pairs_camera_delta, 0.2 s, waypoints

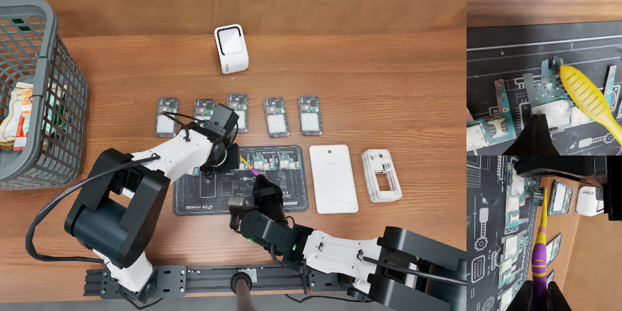R 72 61 730, -16 -70 70, -15 -68 -72, 11. L -12 28 797, 28 27 92, 96 -11 -26, 0. Camera 783, 0 -32 -95

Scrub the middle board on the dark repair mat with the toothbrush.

R: position x=+14 y=+33 z=-6 rotation rx=-1.9 ry=+1.1 rz=-3.2 grip=-11 | L: position x=+0 y=-2 z=+6 rotation rx=+0.4 ry=-0.5 rz=-1.2
